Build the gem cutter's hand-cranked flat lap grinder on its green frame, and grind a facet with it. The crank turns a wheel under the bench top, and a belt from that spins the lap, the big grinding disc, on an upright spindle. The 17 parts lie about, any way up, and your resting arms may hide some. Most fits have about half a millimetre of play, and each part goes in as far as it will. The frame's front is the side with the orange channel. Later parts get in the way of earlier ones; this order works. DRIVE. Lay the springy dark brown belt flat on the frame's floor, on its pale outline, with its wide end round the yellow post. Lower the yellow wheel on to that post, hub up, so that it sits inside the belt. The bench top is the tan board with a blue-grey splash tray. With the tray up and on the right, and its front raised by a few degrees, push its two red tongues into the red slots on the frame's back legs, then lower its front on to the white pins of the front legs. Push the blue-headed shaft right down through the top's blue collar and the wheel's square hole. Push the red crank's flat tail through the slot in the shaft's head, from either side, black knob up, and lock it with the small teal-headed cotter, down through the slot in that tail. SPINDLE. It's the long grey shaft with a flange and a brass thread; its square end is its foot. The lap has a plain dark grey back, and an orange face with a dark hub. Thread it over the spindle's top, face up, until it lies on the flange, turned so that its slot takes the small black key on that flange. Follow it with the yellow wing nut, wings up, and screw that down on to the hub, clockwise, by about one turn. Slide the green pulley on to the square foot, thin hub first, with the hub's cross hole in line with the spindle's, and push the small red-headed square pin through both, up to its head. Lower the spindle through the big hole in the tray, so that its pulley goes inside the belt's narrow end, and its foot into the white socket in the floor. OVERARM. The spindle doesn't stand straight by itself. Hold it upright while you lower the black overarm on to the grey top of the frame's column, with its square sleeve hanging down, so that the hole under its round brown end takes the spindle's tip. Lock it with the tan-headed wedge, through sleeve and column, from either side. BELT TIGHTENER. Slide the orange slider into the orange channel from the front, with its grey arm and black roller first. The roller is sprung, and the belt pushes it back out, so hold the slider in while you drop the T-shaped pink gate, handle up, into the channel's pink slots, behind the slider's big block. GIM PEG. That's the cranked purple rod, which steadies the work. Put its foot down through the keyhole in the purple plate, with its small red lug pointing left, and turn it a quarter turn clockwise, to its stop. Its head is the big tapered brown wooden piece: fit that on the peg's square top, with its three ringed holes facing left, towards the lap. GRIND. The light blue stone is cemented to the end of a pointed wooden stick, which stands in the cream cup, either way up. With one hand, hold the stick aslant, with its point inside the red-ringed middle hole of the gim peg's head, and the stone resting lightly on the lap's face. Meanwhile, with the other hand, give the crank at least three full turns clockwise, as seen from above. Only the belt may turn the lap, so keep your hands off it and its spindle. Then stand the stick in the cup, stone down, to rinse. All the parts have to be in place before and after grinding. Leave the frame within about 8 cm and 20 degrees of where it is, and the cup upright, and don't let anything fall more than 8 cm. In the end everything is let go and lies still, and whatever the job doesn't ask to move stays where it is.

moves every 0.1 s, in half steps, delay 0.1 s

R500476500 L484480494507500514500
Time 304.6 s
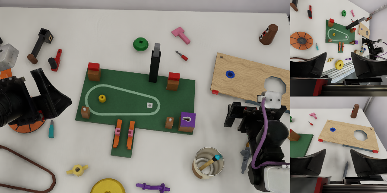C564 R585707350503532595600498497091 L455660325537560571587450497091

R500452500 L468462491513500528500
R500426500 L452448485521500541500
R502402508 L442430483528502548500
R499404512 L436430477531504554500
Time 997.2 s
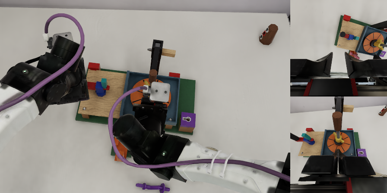C564 R512689341505541591600502494000 L464678343495583555598495518045

R509512511503506492500 L502514518488484507500
R509512508502506494500 L504514522488486507500
R507508504501504496500 L508516520491488506500
R505502503 L507516514491490506500
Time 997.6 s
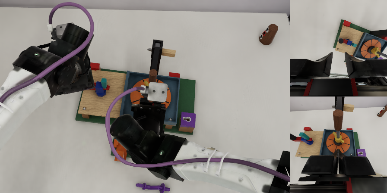C564 R512690341508541591600498493000 L465679348490584553597497523045

R503498502 L506512509491492506500
L503510507491492506500
L502510508491492506500
L503514507491494506500
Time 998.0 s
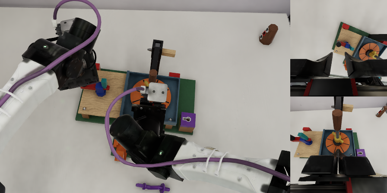C564 R513690341508540591600498492000 L466679351488584552597497526045

L502514504491494506500
L500514500492496504500
L499512494492496504500
L496510492492496504500
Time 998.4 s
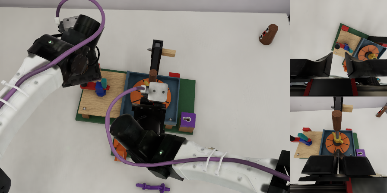C564 R513690341509540591600498492000 L467680353487585552596498527045

L496510492492496504500
L497510491492496504500
L497510491492498504500
L498510492493498503500
L497508493493498503500
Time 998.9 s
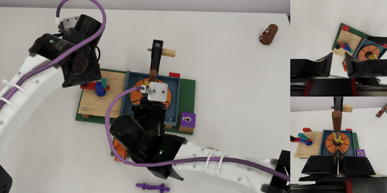C564 R513690341509540591600498492000 L467680352485585550596500528045

L498502496
hold
hold
hold
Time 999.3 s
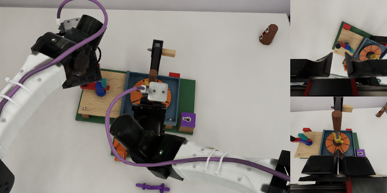C564 R513690341509540591600498491000 L467681352484586548596501529045

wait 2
R501506510
R501508520
R503508521
R497510522
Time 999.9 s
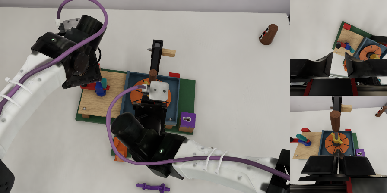C564 R514691343511541591599497489000 L467681352484586548596501529045

R491508521
R487506520501494503500
R487508520501494503500
R487506520501494503500
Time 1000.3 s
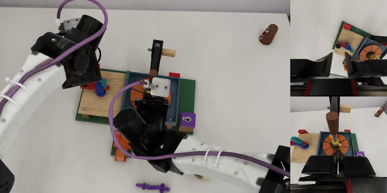C564 R515692345511541591599497489000 L467681352484586548596501529045

R487504520501494503500
R487502516501494503500
R487500513502494504500
R486500507502494504500
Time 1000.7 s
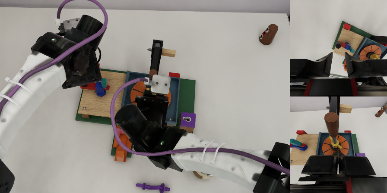C564 R515693348512541591599497489000 L467681352484586548596501529045

R485500504502494504500
R488502504502494501500
R489504502500494500500
R492504502
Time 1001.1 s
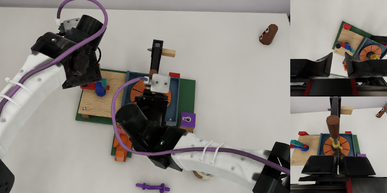C564 R514692348510540591599499490000 L467681352484586548596501529045

R496504499
hold
R501504498
R501504498
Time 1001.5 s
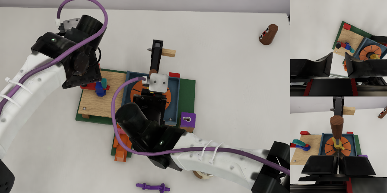C564 R513692349508540591600499491000 L467681352484586548596501529045

R504504498
R504504498
R504504498
R504504498
R504504498
R504504498
R504504498
R504504498
R503504499
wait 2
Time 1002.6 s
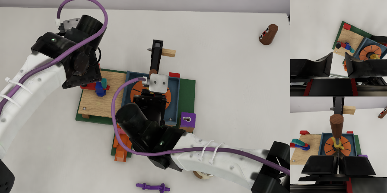C564 R513692348508540591600498492000 L467681352484586548596501529045

hold
L496512509
L494524516501500498500
L491532521
L492540516
L488546511
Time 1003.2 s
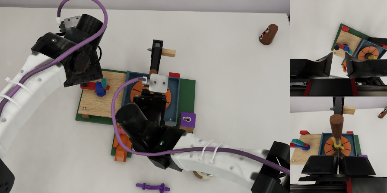C564 R513692348508540591600498492000 L468681354485585551596499529045

L489546509494502501500
L491548506493502503500
L492546504492502502500
L492546504492502502500
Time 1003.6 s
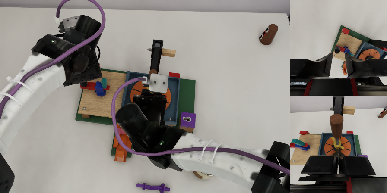C564 R513692349508540591600498492000 L467684356485584552596498529045

L492544504492502502500
L491540499492502502500
L493536496492504502500
L493532493492504502500
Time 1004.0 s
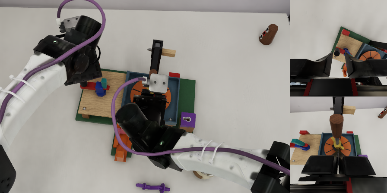C564 R513692349508540591600498492000 L467685358485584552596498529045

L493530493492504502500
L494528491490502501500
L494528491490502501500
L494526491490502501500
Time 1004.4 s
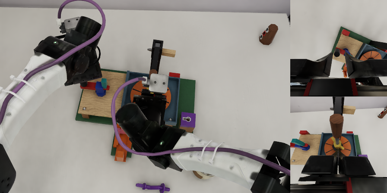C564 R513692349508540591600498492000 L466686358485584552596499529045

L497522493493502500500
L501512496
L502504497
hold
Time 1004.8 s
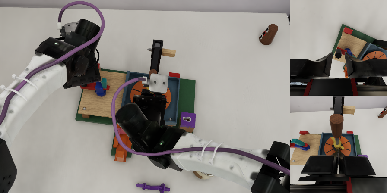C564 R513692349508540591600498492000 L466690357486586549596500528045

hold
L502496501
L500496500
L500496500
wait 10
L500496500502500501460
L500496500502500501460
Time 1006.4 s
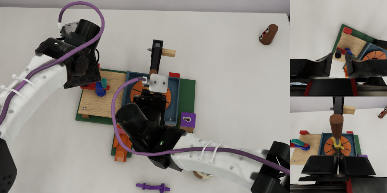C564 R513693349508540591600498492000 L466690357486586549596500528035

L500496500502500501467
L498498499499498502481
L497498498499498502481
L496498499499498502481
L496498499
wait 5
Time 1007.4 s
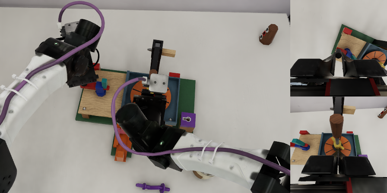C564 R513693349508540591600498492000 L466690357486586549596500528021

hold
hold
hold
hold
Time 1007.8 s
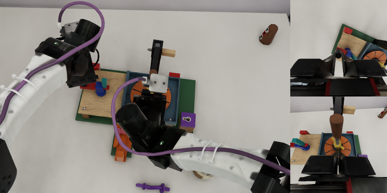C564 R513693349508540591600498492000 L466689356485586549596500528021

L504502479
L510504456
L522504438
L534504424
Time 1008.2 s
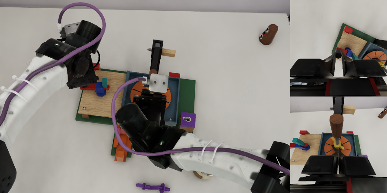C564 R513693349508540591600498492000 L466689355484585549596501530021

L556506427
L573506433496504492490
L588506458495504489490
L600506476496506488490
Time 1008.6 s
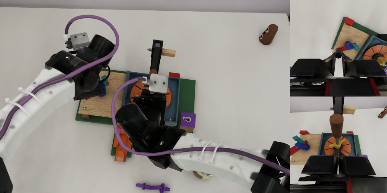C564 R513693349508540591600498492000 L470689347479584550595506531021

L605504505497506486490
L601504532500504486490
L583502560503500485490
L565502579506498484490
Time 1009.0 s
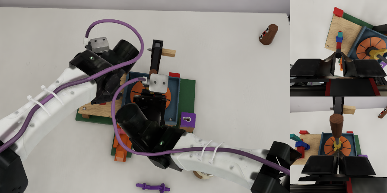C564 R513693349508540591600498492000 L483689346481586547596507527021

L545502569506498487490
L521502569509496489490
L503500564507496493490
L497500565506498492490
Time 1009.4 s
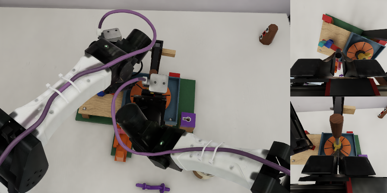C564 R513693349508540591600498492000 L489689353484587547596503528021

L495502554506498494490
L488502547505500496490
L486502536
L484504535
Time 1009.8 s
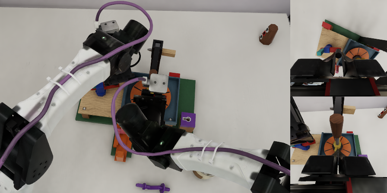C564 R513693349508540591600498492000 L488689358485586548595501530021

L480504537
L478504540
L473504544
L471504548506500502490
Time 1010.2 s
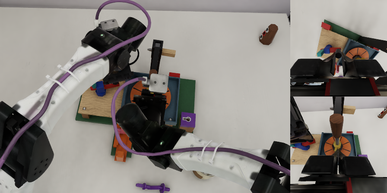C564 R513693349508540591600498492000 L488689359486587547596500528021

L471504543506500502490
L476504532505502503490
R496498499 L479504527505502503490
R494498498 L481504526505502503490
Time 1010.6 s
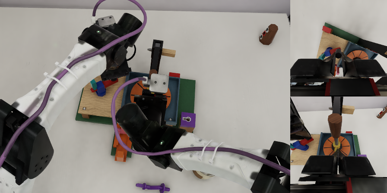C564 R514693349510540591600497491000 L487689362487587547596499529021

R494498498 L481504526505502503490
R494498498 L481504526505502503490
R496498499 L482504524505500503490
R496498499 L483504522505498503490
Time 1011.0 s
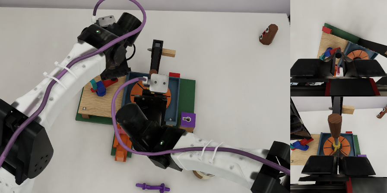C564 R514693349510540591600497491000 L486689362488587547596499527021

R497498501 L484504521505496503490
R494498501 L484504521507496504490
R494498501 L484502521507496504490
R494498501 L484504521507494504490
R496498502 L484504521507494504490
R497498501 L484504521505494503490
R497498501 L484502521507494504490
R496498499 L484502521507494504490
R497498501 L484504521505494503490
R497498501 L484504521505494503490
R497498501 L484502521505494503490
R497498501 L484504521505494503490
R497498501 L484502521507494504490
L484502521505494503490
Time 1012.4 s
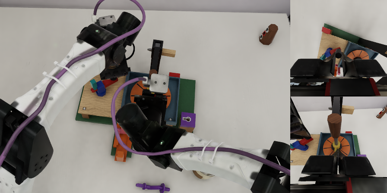C564 R514693349510540591600497491000 L486689362488588547597499525021

L484504521505494503490
L484502521505494503490
L484502521505494503490
L485502519505494503490
L472502524507494504490
L461502529507494504490
L454502532507494504490
L452504533507492504490
L447504532507490504490
L441504530508488506490
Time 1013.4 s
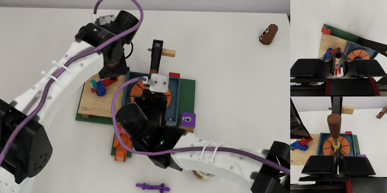C564 R515693349510540591599497490000 L486689362491588546597498523021

L437504530508488506490
L432504529509486508490
L428504529509484508490
L426504528508482510490
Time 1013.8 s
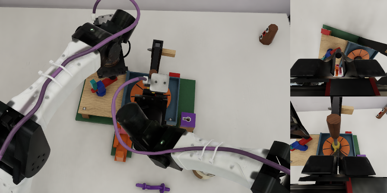C564 R515693349510540591599496490000 L486689363493588547598497520021

L426504528508482510490
L426504528508480510490
L427504526508480510490
L427504526508480510490
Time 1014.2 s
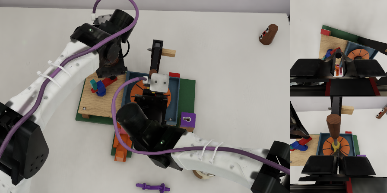C564 R515693349510540591599496490000 L486689363495588547598496519021

L429504527507478512490
R497498501 L427504526507478512490
L427504526507478512490
L427504526507478512490
L442504526507478512490
R497498501 L457504524507478512490
L468502522507478512490
L475502519507478512490
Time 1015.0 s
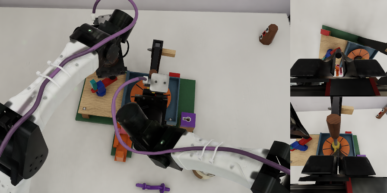C564 R515693349510540591599496490000 L486689363495588547598496518021

L481502518507480512490
R497498501 L481502518509480511490
L484502516509482511490
R497498501 L489502512511484509490
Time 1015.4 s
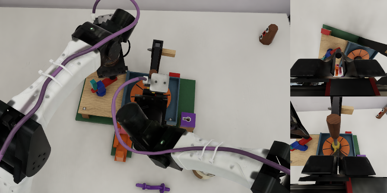C564 R515693349510540591599496490000 L486689363493589546598497521021

R497498501 L494502508511486509490
L498502506509486508490
L502502504509488508490
L502502504509488508490
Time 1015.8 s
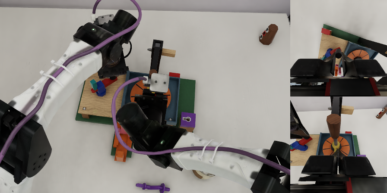C564 R515693349510540591599496490000 L486689363491588546597498523021

L501502506507490507490
L501502506507490504490
L501502506507492504490
L501502506507492504490
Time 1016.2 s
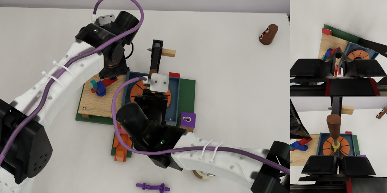C564 R515693349510540591599497490000 L486689363489588547597499524021

L499502504505492503490
L499502504505492503490
L499502504503494502490
L499502504
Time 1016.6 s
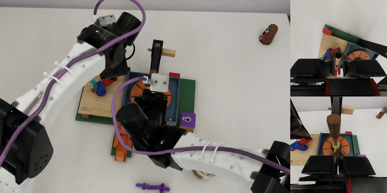C564 R515693349510540591599497490000 L486690363487587548596500526021

L499502504
L499502504
L499502504
L476502518
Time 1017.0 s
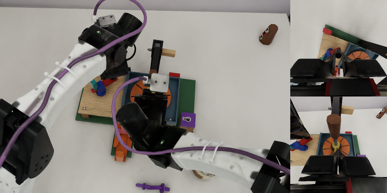C564 R515693349510540591599497490000 L486690363486586548596500527021

L454502529
L432502529
L410502527
L413502526
L399504514504494505490
L389504505502492511490
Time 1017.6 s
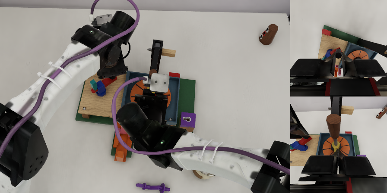C564 R515693349510540591599496490000 L485689363493587549597495522021

L379506498502488511490
L379506498497486515490
L377506490493484517490
R497500498 L376506480489484519490
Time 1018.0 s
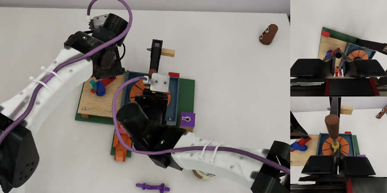C564 R515693349511540591599497490000 L484689364497584554597490521021

R495500497 L377506471489484519490
R495500497 L384506461487486520490
R495500497 L400506448485490519490
R495500497 L400506441482490519490
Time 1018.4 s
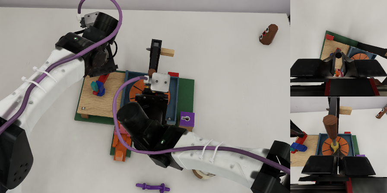C564 R515692349511540591599497490000 L480689366496582557597488523021

R495500497 L398506437479490520490
R495500497 L398506437478490522490
R497500498 L398506437476490522490
R497500498 L400506438476490522490
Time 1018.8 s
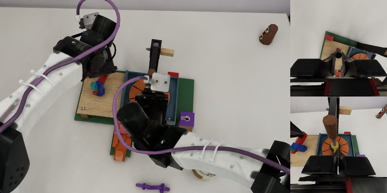C564 R515692349511540591599497490000 L480689366498580559597487522021

R497500498 L400508438474490524490
R497500498 L400508438474490524490
L400508438474490524490
L400508438476488522490
L400508438476488522490
L400508438474488524490
L400508438473490523490
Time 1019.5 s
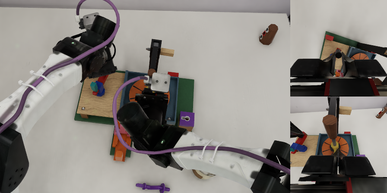C564 R515692349510540591599498490000 L480689366498580560597487522021

L400508438473488523490
L410506452473490523490
L417506466473490523490
L429506477473490523490
L440504489476490522490
L451504491479490520490
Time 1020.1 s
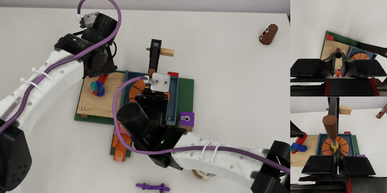C564 R515692349510540591599498490000 L480689366496583556597489522021

L460504495483490518490
L468504498487490516490
L468502498491492513490
L473502497494494513490
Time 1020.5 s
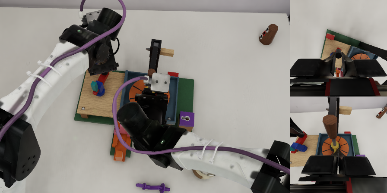C564 R515692349510540591599498490000 L480690367492586551597494525021

L478502497497496512490
L485502497497496512490
L489500498498498511490
L494500498496498509490
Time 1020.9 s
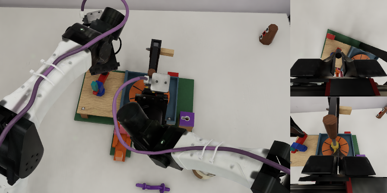C564 R515692349510540591599498490000 L480690367489586550596497527021

L497500498497498508490
hold
L497500498
L497500498
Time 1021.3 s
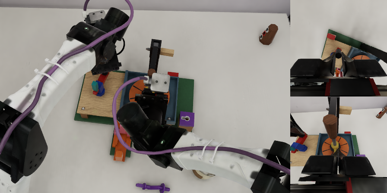C564 R515693349510540591599498490000 L480690367486586550596499528021

L497500498
L496498499
L497498498
L497500498
L497500498
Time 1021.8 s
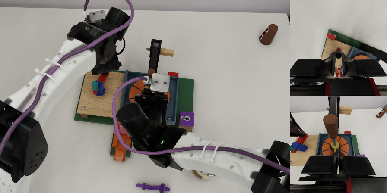C564 R515693349510540591599497490000 L480690367486586550596500528021

L497498498
L472500498
L450500500
L433500492
L417500481
L405502466
